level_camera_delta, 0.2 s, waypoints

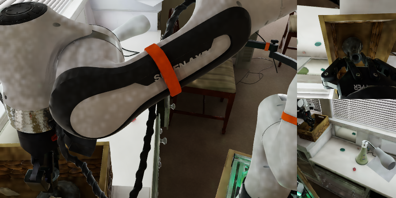R -195 472 343, -9 100 0, -1 0 -100, 42. Camera 785, 0 62 79, 100 0 0

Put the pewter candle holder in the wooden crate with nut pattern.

R493511494500501501460
